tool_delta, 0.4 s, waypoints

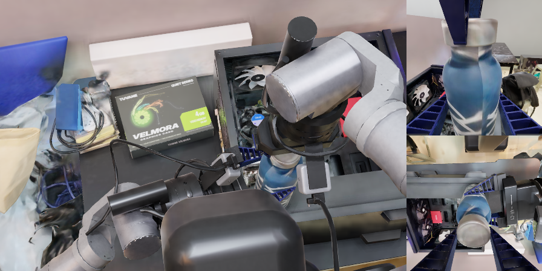R 135 896 377, 0 100 0, -99 0 -17, 52. L 142 988 378, 94 4 34, 34 0 -94, 71. Camera 1332, 0 91 41, 100 0 0

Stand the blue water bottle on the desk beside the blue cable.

R501500501500500520495 L500500500500500500487
